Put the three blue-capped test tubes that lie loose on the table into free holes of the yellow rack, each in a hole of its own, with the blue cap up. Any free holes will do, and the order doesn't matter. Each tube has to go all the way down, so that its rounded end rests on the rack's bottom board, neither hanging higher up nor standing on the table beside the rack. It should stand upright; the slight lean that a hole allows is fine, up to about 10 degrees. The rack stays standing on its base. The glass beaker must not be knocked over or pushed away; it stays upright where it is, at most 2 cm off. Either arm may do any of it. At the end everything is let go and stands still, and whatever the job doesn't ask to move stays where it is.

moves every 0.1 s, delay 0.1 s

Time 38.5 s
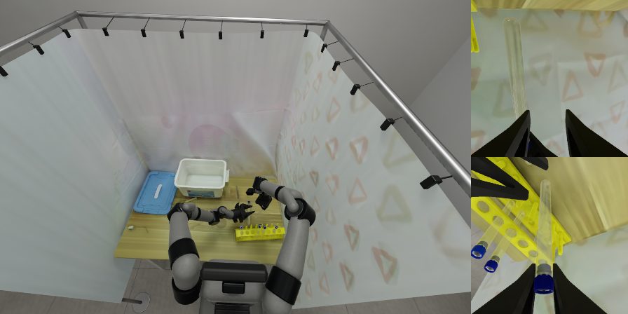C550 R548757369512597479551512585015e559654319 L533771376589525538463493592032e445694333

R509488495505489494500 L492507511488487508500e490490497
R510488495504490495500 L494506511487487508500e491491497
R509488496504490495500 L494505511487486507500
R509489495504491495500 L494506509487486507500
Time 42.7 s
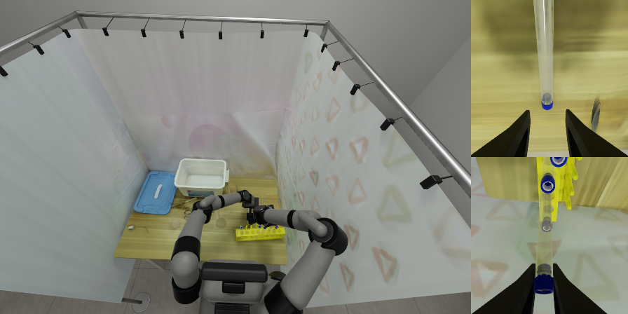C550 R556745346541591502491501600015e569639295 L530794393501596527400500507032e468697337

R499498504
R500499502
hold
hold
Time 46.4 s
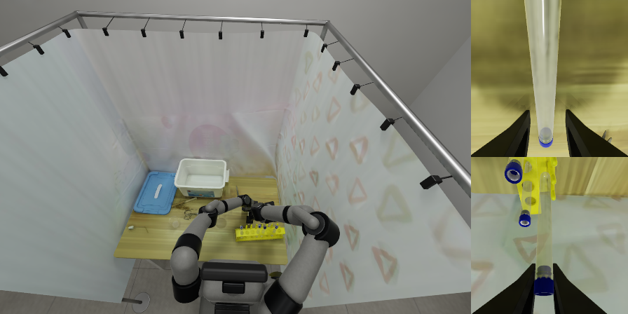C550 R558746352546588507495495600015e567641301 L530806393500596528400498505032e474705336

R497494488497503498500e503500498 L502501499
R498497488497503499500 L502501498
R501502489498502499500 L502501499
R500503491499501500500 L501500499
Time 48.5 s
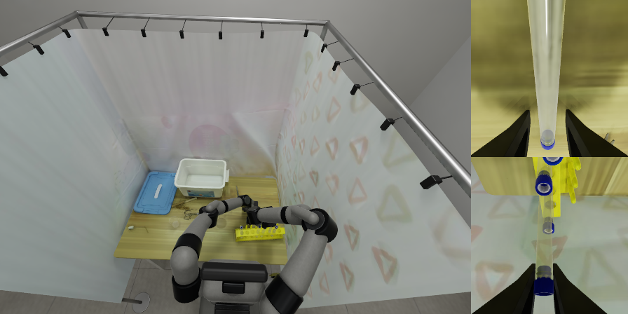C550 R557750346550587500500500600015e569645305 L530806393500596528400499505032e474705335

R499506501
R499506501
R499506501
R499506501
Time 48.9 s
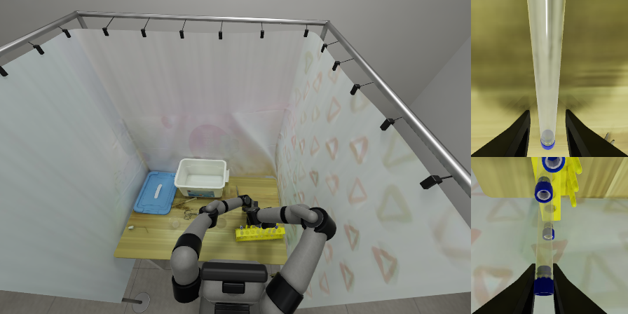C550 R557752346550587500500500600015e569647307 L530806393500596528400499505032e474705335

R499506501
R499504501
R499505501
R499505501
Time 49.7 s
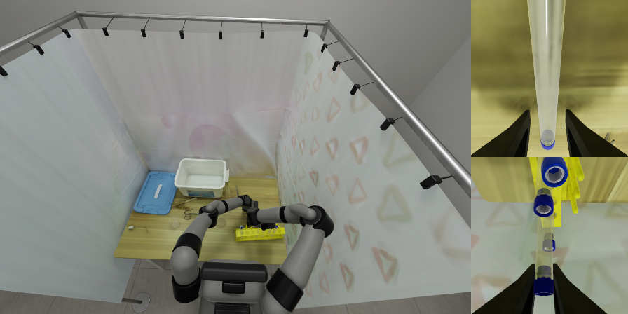C550 R557756346550587500500500600015e570651310 L530806393500596528400499505032e474705335

R499507501
R499504501
R499504501
R499505501
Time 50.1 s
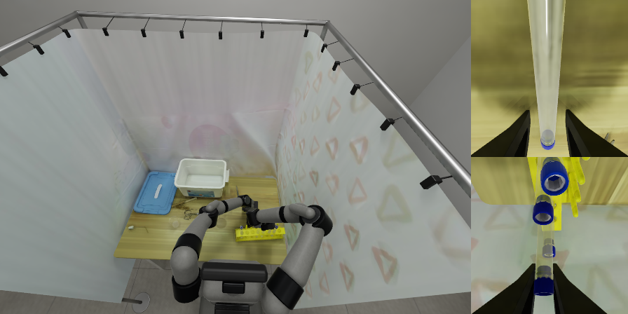C550 R557758346550587500500500600015e570652312 L530806393500596528400499505032e474705335

R499507501
R499505501
R499504501
R499505501
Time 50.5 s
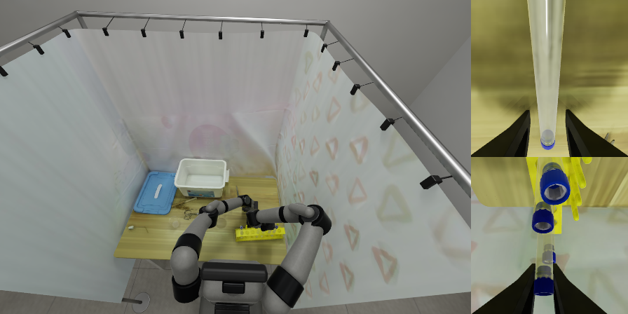C550 R557760346550587500500500600015e570654313 L530806393500596528400499505032e474705335

R499506501
R499504501
R499504501
R499505501
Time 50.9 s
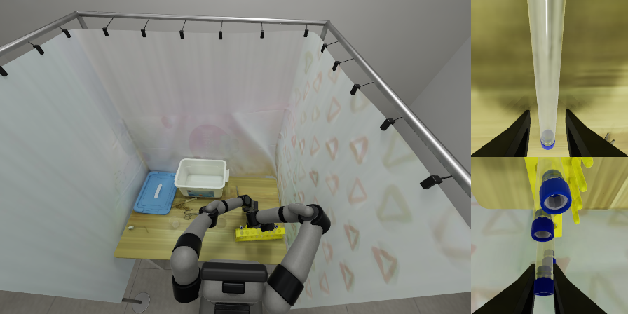C550 R557762346550587500500500600015e571656314 L530806393500596528400499505032e474705335

R499507501
R499505501e495500503
R499505501e495500503
R499505501
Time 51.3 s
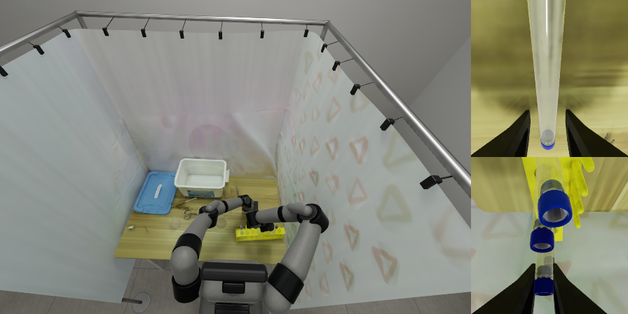C550 R557764346550587500501500600015e570657316 L530806393500596528400499505032e474705335

R500506501
R500505500
R499505500
R499506500
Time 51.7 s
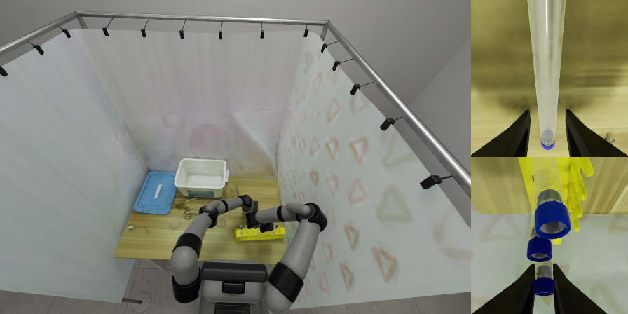C550 R557766346550587500501499600015e570659317 L530806393500596528400499505032e474705335

R500508500
R500508500
R500504501
hold
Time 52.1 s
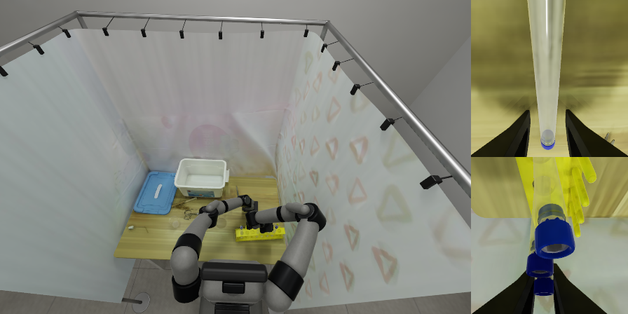C550 R557769346549587500501500600015e570661318 L530806393500596528400499505032e474705335

hold
hold
hold
R500500500500500500514 L500500500500500500478
R501500500500500500513 L500500500500500500478
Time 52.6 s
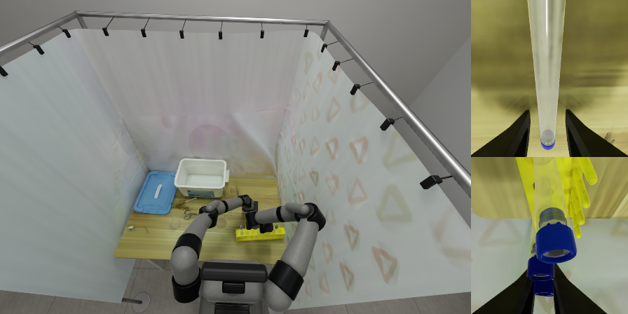C550 R557769346550587500501500600016e570661318 L530806393500596528400499505026e474705335

R500500501500500500509 L500500500500500500489
hold
hold
hold
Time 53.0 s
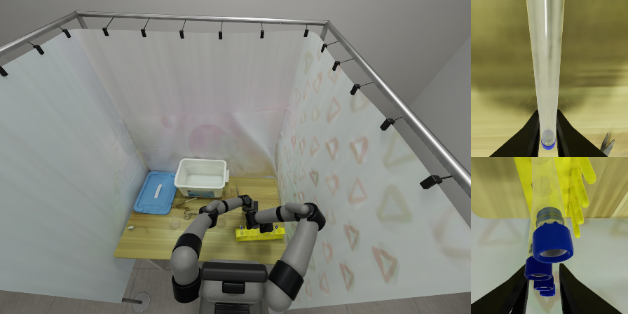C550 R557769346550587500501499600026e570660318 L530806393500596528400499505014e473705336

R500488499 L500488500500500500505
R500476499 L500476500
R496477503499499500507 L498474503502502498500
R494486505499498499507 L493479507503503497500
R490494504498498499505 L488487506503504496500
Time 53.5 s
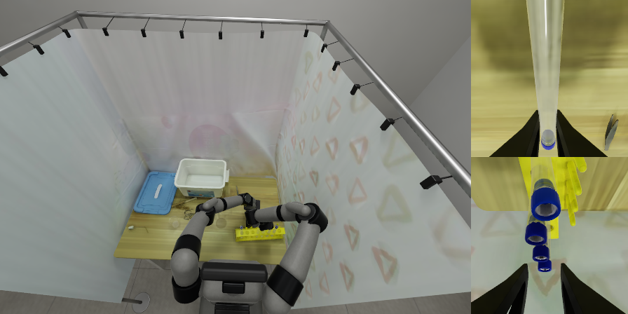C550 R556762347550587500500500600031e568655315 L533799392505596528400503509014e470701337

R488495506498497499500 L490487505504505495500
R487495509499497500500 L491486506506506493500
R487495509500497500500 L489487508508507493500
R486495508499497501500 L484489508510507493500
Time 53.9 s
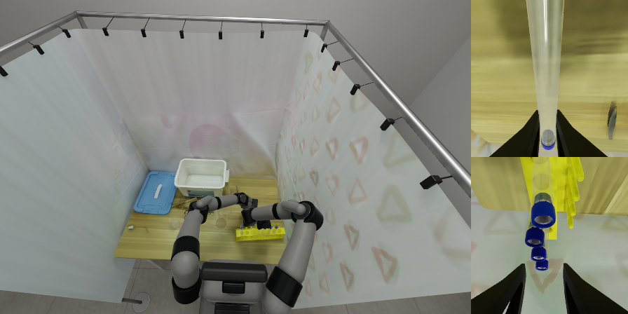C550 R552761348551586498498503600033e564653316 L531794392517593531402512518014e462697337

R485495508499497501500 L483489508511507492500
R485495509500497501500 L485490504512508491500
R485495509500497501500 L484490503513507491500
R486495508499497502500 L485490499513507491500
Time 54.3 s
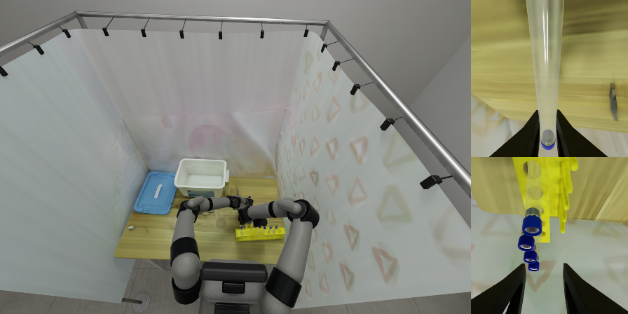C550 R547759351550587499495505600033e560652317 L528790393533585542407521531014e453695336

R486494509499497502500 L486490499514507492500
R487494508499497502500 L487489497514506492500e475502491
R486495508500496502500 L489490495513506492500e477503491
R486495508500496502500 L489493492511505493500
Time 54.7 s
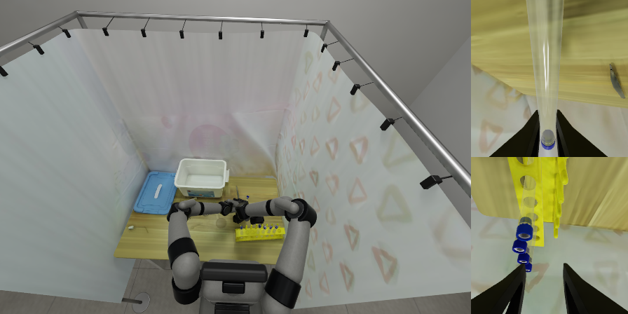C550 R542758354547588499491506599033e558651317 L524786393548570552414525545014e444694333

R486495508499496502500 L490494491511505494500
R486494508499496502500 L492493489511505493500
R486493508499496502500 L492493490511505493500
R486494508499496503500 L492493489510504494500
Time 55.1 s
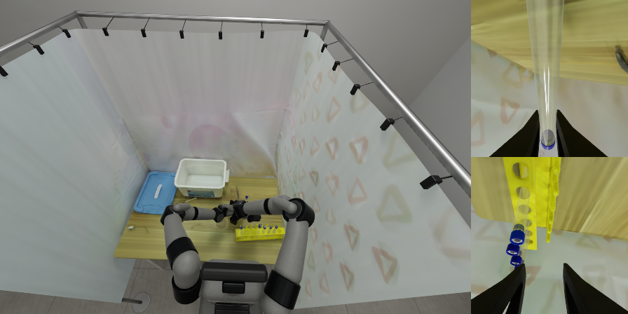C550 R537756356545590499486508599033e556650317 L521782390559555558421526556014e438695331

R486494508499495503500 L493493489509504494500
R487494508499495503500 L494492489509505494500
R487493508499496502500 L493493490510505494500
R487493508499496502500 L493494489509504494500
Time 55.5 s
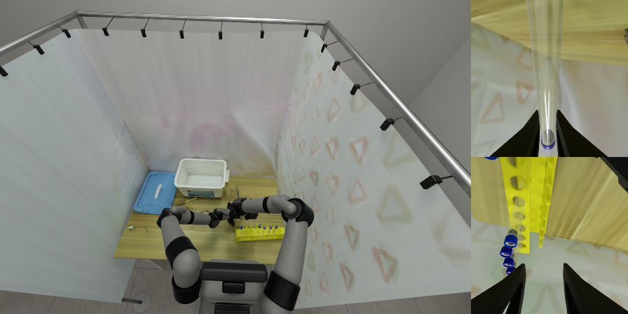C550 R532754359541591500480509598033e555649316 L520778386568541561428524565014e434697329

R486494507499495503500 L493494488509504494500
R486494507499495503500 L492494490509504495500
R487494508499496502500 L492494490509504495500
R487494508500496502500 L492493490508504495500
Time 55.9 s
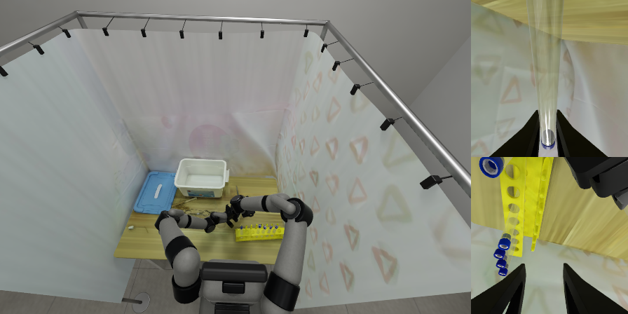C550 R527753361537593500475510596033e554648316 L518775381575527560434522572014e432700327

R486494507499495502500 L492494489508504495500
R486494507499495502500 L492493490508503495500
R486494508499496502500 L492494489507503495500
R486494507499496502500 L493493489507504495500
